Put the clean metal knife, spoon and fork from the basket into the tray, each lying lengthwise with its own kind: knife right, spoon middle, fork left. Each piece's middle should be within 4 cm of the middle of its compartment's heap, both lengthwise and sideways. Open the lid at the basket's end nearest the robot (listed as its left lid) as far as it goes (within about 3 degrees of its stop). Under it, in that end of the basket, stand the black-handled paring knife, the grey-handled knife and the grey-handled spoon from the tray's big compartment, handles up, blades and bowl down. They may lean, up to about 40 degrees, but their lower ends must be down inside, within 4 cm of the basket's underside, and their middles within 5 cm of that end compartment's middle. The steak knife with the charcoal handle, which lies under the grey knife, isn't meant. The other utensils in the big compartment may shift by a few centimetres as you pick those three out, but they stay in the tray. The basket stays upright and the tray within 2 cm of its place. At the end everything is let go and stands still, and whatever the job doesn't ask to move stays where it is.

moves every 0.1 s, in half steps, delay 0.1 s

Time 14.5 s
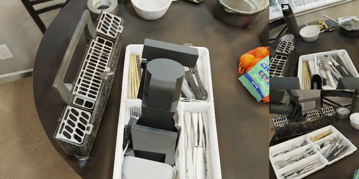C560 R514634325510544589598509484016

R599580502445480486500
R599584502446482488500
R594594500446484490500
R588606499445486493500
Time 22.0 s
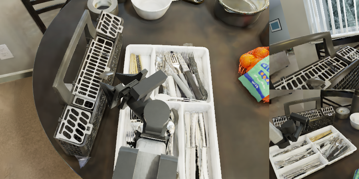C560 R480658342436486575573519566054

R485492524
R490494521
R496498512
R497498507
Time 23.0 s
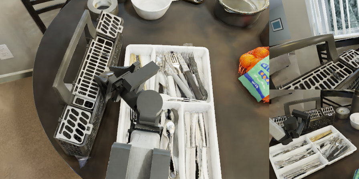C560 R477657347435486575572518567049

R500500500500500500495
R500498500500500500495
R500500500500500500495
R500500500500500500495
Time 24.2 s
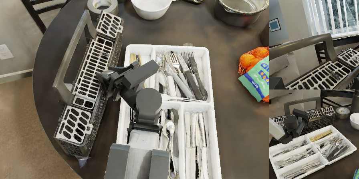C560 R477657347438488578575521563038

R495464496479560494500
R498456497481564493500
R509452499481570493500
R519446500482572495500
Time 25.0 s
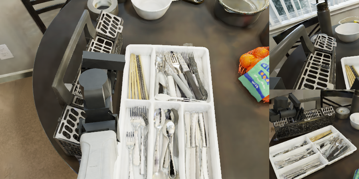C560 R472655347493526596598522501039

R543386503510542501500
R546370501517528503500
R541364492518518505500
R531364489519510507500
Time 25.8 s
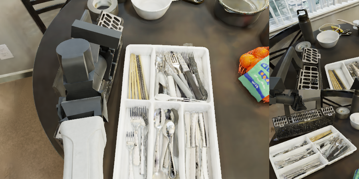C560 R479635346514530594597517480039

R547386481516502506500
R564410477515502504500
R565432479514500503500
R552446480511498502500
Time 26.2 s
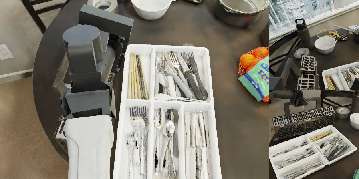C560 R486625345516528595596519478039

R524456482511496502500
R505462482508494502500
R501464483508494502500
R502464484508496502500
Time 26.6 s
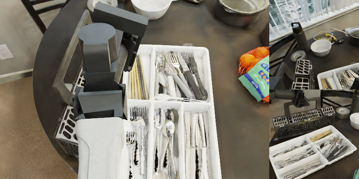C560 R490623345517527595595519478039

R503466483508496502500
R505464482508498502500
R504470485508498502500
R503488491
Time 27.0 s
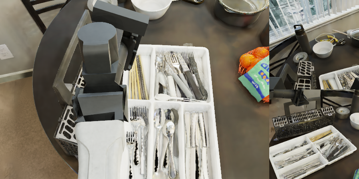C560 R490619344515524596596521480039

R503508498
R501522502
R501518502
R499512503
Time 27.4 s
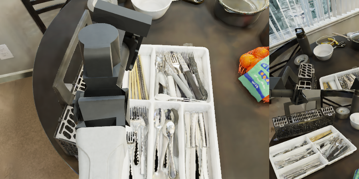C560 R491617342515522596596521480039

R501510504
R501508504
R499506503
R499506503
R499506503
R499506503
R499506503
R499506503
R499506503
R499506503
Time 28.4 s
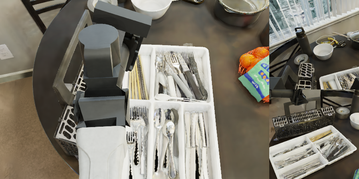C560 R491618342515523596596521480039

R499504503
hold
hold
hold
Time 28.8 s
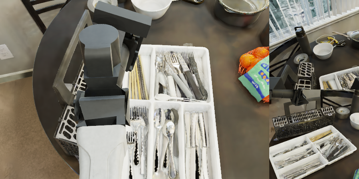C560 R491619343515523596596521480039

hold
R505506497494500499505
R511512491489498498500
R528528481475494495500
R541534475467490493500
R560540468456484491500
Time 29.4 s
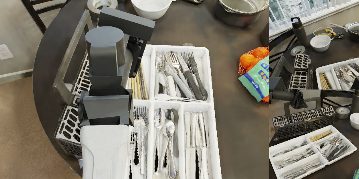C560 R493626339514536592596518479038

R568538462449476488500
R577554456439470488500
R581572456432466485500
R574590463433468489500
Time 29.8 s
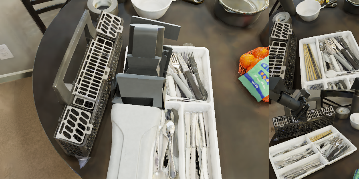C560 R507640329509570571598507480038

R566598469435470493500
R554604476440478496500
R547606484444484499500
R539598491452488500500
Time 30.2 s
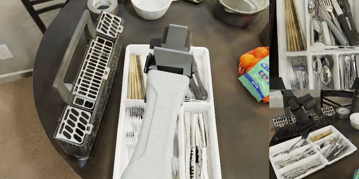C560 R517660321502594534599501490038

R534588494458492499500
R523572502469494497500
R514562507477494494500
R511546509486494493500
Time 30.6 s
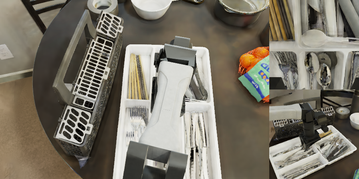C560 R520678318498600507600503493038

R508536509491496494500
R509526506494496494500
R509520506496496493500
R508508504497496492500
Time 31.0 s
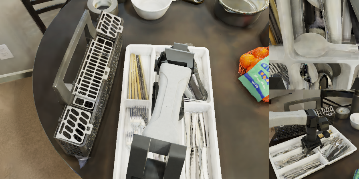C560 R521686319497600500600503493038

R506500506498496494500
R506500506499496496500
R503500505499496496500
R503500505499496496500
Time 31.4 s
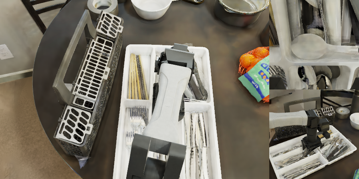C560 R522686319498600499600502493038

R503498505499496496500
R501498504
hold
hold
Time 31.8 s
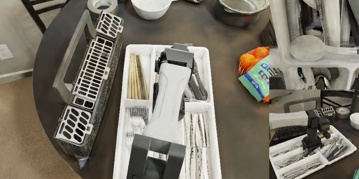C560 R522687319499600499600501494038

hold
hold
hold
hold
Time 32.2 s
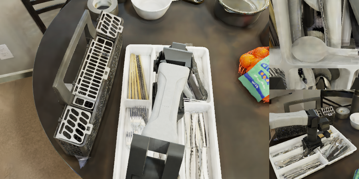C560 R522686320500600499600500495038

R500500500500500500514
R500500500500500500511
R500500500500500500506
hold
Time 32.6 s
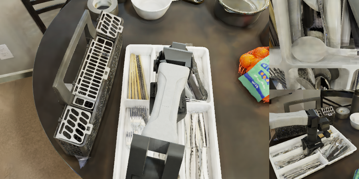C560 R522686320500600499600500495049

hold
hold
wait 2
R503492498504502499500
R506484498507502500500
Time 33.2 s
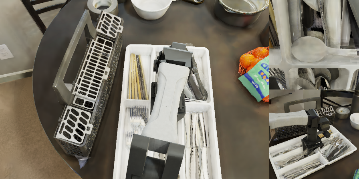C560 R522686320500600499600500495047

R504456495517502501500
R503420498531502499500
R492396513546500496500
R482384524554498495500
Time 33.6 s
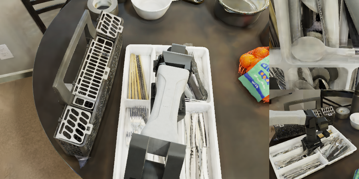C560 R523685320503600507600497495047

R464402548559498492500
R448430563561498491500
R417446574565500493496
R400448571569502495500
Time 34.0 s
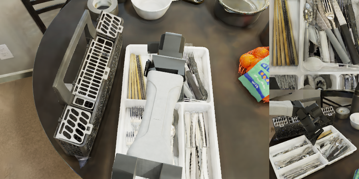C560 R519672333510589545600491496046

R394426553574506499495
R394406536577506504500
R400392511574508511500
R406392492572506515500
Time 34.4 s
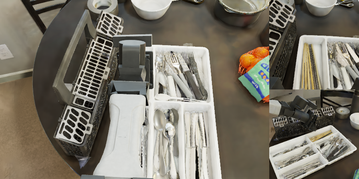C560 R500663348509558581599491495041

R422408473558506519500
R436426461547504520500
R451454473534504518495
R455474487527504516495
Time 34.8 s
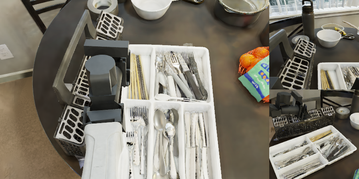C560 R485649349506526597600501494039

R460504505515504512500
R463530520504504507500
R476550521496504505500
R484542520496504505500
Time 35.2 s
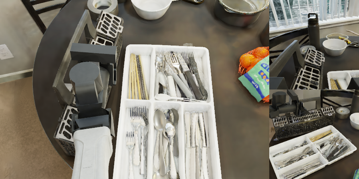C560 R477649351505517598600505494035

R494502513503504505500
R498474511508504504500
R500468507509502503500
R499478503508502504500
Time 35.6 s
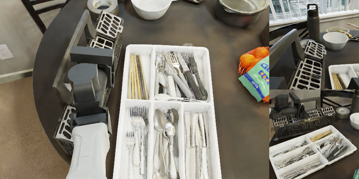C560 R476654353506520598600505493035

R498484501505500504500
R498486501505500504500
R500488500
R500488500
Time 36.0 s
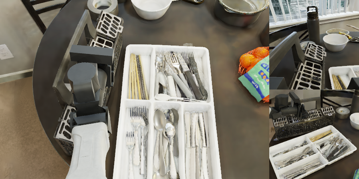C560 R476653353506518598600506492035

R499492498
R499494498
R499492498
R499494498
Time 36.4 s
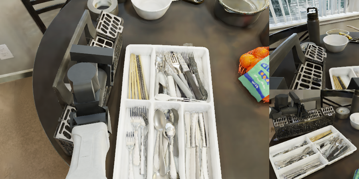C560 R476653353506517598599507492035

R501494497
R501494497
R499494498
R501494497
R501496497
R501496497
R501496497
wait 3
R500504500
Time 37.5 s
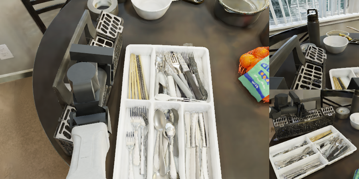C560 R476651353506516598599507492035

R500506500
R500506500
R504510507
R510514515498502501500
R512526533
R510536551
R511540560
R512542554
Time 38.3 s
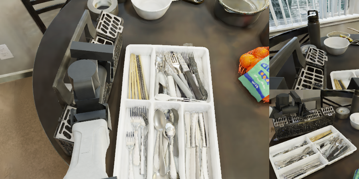C560 R476652356506515599599507493035

R511530546
R510522541
R508520531
R510526522
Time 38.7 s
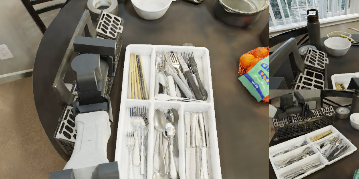C560 R476653362506514599599508493035

R508530516494502499500
R510532515493502497500
R510532515494502499500
R508532516494502499500
R508528512494502499500
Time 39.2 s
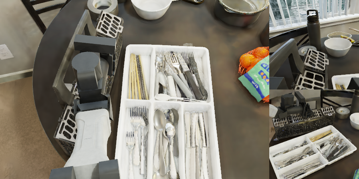C560 R476654363506515599599508493035

R507514507
R503498505
R502492503
R498496501
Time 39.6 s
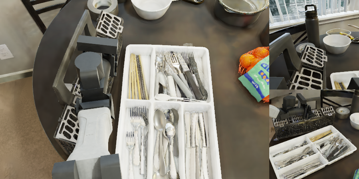C560 R477657364507517598599507492035

hold
hold
R500502500500500500495
R500502500500500500495
R500502500500500500495
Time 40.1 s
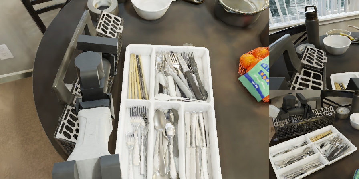C560 R477657364507517598599507492030

R500502500500500500495
R499502498500500500495
R500502500500500500495
R499502498500500500495
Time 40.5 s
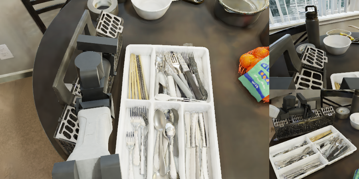C560 R477657364507517598599507492023

R499502498500500500495
R501498502492498503508
R501492504487498506500
R503482508481496510500
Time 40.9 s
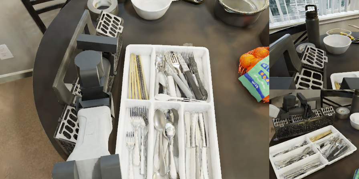C560 R477657364507519598599507492023

R508474512477496515500
R509462513481496518500
R508456516485496517500
R506450513492496513500
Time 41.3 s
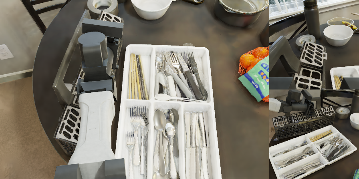C560 R479654365504535594599511492023

R502446511496496512500
R502438503500496507500
R503432498502498506500
R506422491
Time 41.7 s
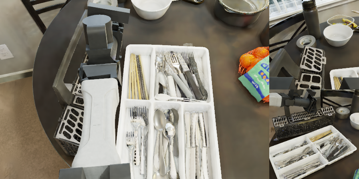C560 R480647366502540592599514492023

R508410487
R509396485507498503500
R510386482509498503500
R516378480511500502500
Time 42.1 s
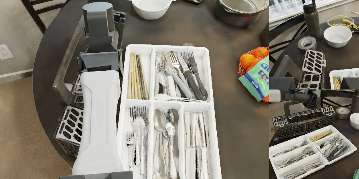C560 R481639365500542591599515492023

R519374478511500502500
R533388478513500501500
R546408479514500500500
R548438478509500499500
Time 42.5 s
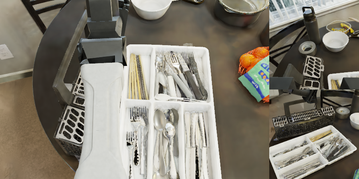C560 R484628363500542591598517492023

R542444477509500499500
R522442478511498498500
R505440478511496498500
R496442479511496498500
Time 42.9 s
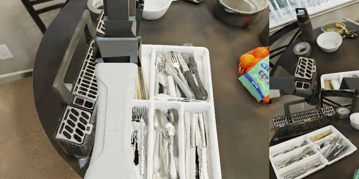C560 R492628363502542591598517490023

R497444481509496499500
R497446481509498499500
R497446481509498499500
R499448484509498499500
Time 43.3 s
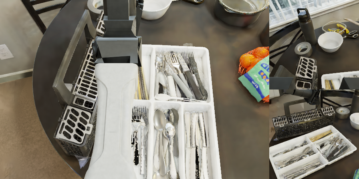C560 R491627362501542591598517491023

R499464488507498500500
R499488496
R501508502
R502516503
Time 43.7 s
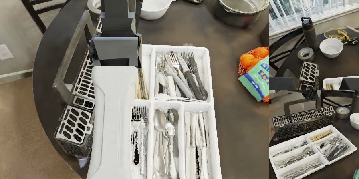C560 R491619360500537593598517493023

R502516503
R502516503
R502516503
R502516503
R502516503
R502516503
R499516503
R499514503
R499512503
R499508503
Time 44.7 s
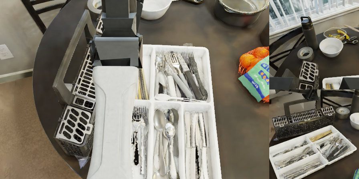C560 R491620360500537593598517493023

R499508503
R499508503
R499508503
R499508503
R499506503
hold
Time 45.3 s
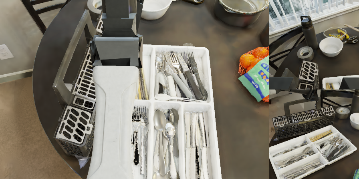C560 R491621360500538592598517493023

R502506492496500498505
R503510483493500497500
R509530463479498494500
R513544443471498493500
